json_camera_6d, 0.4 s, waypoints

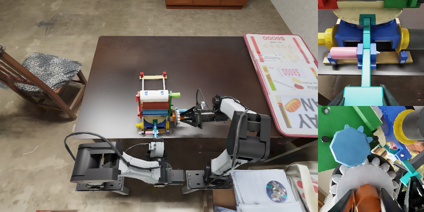R 111 53 782, -96 7 26, 17 90 39, 27. L -16 183 787, -6 -54 84, 100 -4 4, 29. Camera 843, 2 -51 -86
{"right": {"position": [0.111, 0.053, 0.782], "rotation": [0.211, -0.424, 0.881, 0.173, 0.903, 0.394], "gripper": 0.027}, "left": {"position": [-0.016, 0.183, 0.787], "rotation": [-0.007, -0.843, -0.537, 0.998, -0.037, 0.044], "gripper": 0.029}}

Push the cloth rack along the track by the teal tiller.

{"right": {"position": [0.115, 0.065, 0.798], "rotation": [0.118, -0.790, 0.602, 0.252, 0.610, 0.751], "gripper": 0.027}, "left": {"position": [-0.016, 0.183, 0.787], "rotation": [-0.009, -0.843, -0.537, 0.998, -0.038, 0.043], "gripper": 0.000}}
